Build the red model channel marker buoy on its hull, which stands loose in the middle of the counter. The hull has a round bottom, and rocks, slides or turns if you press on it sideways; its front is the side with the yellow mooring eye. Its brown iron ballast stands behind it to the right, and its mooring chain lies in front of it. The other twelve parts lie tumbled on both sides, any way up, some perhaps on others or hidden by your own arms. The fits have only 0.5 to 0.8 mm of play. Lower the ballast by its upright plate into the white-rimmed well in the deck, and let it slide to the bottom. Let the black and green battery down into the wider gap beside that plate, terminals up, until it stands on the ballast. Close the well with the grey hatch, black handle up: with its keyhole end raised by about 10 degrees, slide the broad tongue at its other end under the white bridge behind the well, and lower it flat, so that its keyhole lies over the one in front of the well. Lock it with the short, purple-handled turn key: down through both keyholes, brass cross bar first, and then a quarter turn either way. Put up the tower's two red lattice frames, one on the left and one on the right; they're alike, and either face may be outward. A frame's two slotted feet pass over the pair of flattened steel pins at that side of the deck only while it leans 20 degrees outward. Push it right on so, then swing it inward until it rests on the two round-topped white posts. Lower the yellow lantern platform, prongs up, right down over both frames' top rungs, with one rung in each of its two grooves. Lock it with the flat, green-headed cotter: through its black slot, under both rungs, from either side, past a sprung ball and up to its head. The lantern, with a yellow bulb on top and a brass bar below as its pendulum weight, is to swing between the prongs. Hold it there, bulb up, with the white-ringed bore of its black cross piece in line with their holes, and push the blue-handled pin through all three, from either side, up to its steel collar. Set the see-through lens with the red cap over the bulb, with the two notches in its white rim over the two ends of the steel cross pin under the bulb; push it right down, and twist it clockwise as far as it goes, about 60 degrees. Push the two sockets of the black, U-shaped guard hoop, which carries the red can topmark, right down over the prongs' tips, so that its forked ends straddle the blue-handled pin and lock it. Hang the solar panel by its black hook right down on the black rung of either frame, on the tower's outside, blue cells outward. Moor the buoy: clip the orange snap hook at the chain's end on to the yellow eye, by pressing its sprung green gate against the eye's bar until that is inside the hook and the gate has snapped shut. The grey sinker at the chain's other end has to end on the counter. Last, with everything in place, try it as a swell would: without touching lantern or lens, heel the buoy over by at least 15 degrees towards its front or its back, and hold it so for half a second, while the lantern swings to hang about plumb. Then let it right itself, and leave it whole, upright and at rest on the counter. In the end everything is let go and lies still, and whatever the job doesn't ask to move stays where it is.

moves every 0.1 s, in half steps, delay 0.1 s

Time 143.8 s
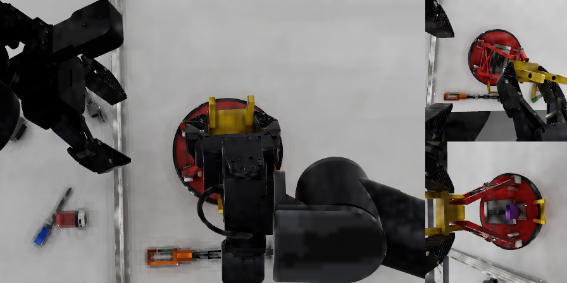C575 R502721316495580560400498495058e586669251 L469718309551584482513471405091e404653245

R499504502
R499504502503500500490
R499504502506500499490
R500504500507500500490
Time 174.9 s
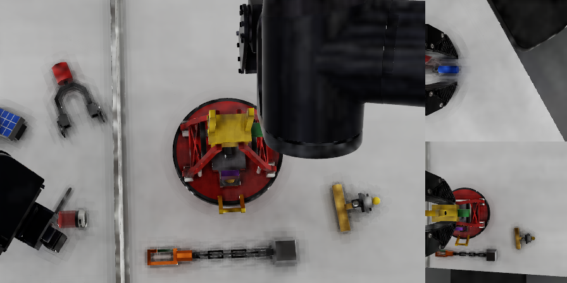C575 R515700313499600501506501400025e574602279 L431768283498600496411500545025e400655239

L502502497500500500476
L502502497499500502490
L502502497498500499490
L502502497498500499490
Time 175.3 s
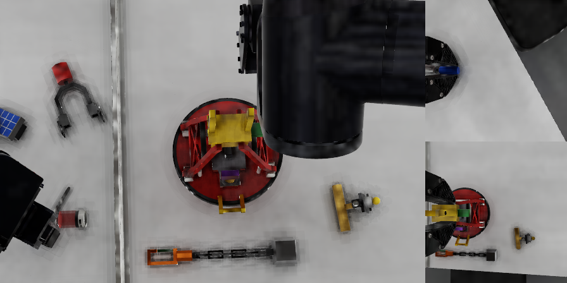C575 R515700313499600501506501400025e574602279 L431768282498600496411500545011e400654239

L502492497
L502482497
L499454502
L495432506
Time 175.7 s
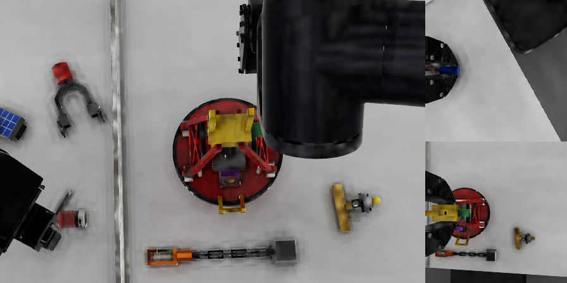C575 R515700313499600501506501400025e574602279 L431764281498600494411501545011e399654239

L497454510
L501484508
hold
hold
